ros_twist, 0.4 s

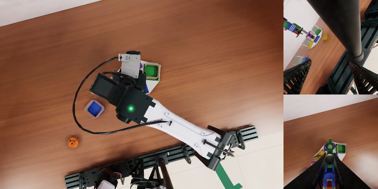R 382 24 233, 59 -20 -79, -32 -95 0, 18. L 9 58 84, 78 -43 -45, -62 -51 -60, 94. Camera 263 22 888, 4 -1 -100, -26 -97 0

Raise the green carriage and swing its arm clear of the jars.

right_twist: {linear: {x: 0.001, y: -0.001, z: 0.002}, angular: {x: 0.02, y: 0.00, z: -0.03}}
right_gripper: {position: 0.028}
left_twist: {linear: {x: -0.002, y: 0.016, z: 0.063}, angular: {x: 0.07, y: 0.24, z: -0.04}}
left_gripper: {position: 0.093}
